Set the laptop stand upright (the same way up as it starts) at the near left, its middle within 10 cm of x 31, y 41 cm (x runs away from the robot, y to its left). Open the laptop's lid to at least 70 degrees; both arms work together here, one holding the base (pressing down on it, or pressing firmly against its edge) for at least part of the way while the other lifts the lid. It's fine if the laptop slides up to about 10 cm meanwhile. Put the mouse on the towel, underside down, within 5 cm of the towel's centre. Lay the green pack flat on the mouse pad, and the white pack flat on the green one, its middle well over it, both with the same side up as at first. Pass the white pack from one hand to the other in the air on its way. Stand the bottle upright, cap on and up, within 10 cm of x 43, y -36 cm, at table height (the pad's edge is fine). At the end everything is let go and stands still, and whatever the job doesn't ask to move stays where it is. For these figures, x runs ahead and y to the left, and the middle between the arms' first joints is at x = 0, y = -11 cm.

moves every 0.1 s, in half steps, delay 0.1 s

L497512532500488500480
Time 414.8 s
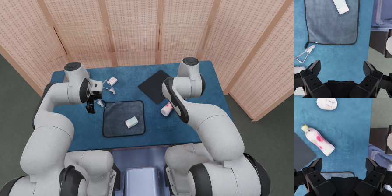C558 R549720381501600498507498400085e558633265 L424719373502600498508498400085e432633257

L492522564500474500480
L487542615500456502483
L483560653496442502492
L482574681494434499500
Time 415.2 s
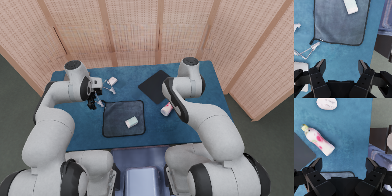C558 R549720381501600498507498400085e558633265 L422720381501600502521502402065e432630264

L483582695492430499500
L482584701492428497500
L482584705492426497500
L483578693494430497500
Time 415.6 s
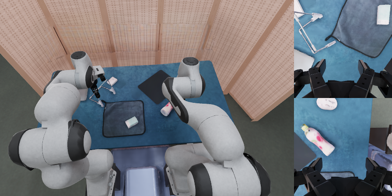C558 R549720381501600498507498400085e558633265 L419731409500600502557502418065e430626295

L484574683494436499500
L485562649496448502500
L486550621496460502500
L490532579498474502500
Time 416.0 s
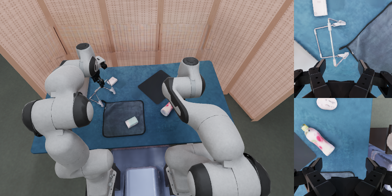C558 R549720381501600498507498400085e558633265 L417739430501600501578500437065e427630318

L495520548498486502500
L496510524498492502500
L497506512
L497506506
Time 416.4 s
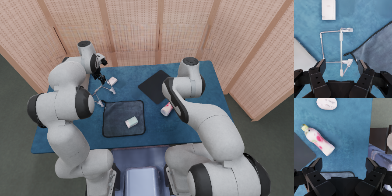C558 R549720381501600498507498400085e558633265 L417741436501600501581500442065e426632325

L498508504
L500508504
L500508502
L500504502
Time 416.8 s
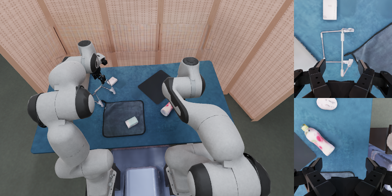C558 R549720381501600498507498400085e558633265 L416741436500600501582500443065e426633325

hold
hold
hold
hold
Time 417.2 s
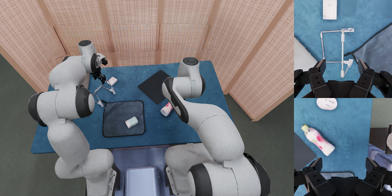C558 R549720381501600498507498400085e558633265 L416742437500600500582500443065e425633327

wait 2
L502524502
L501550506
L501572506
L501586508
L501576506
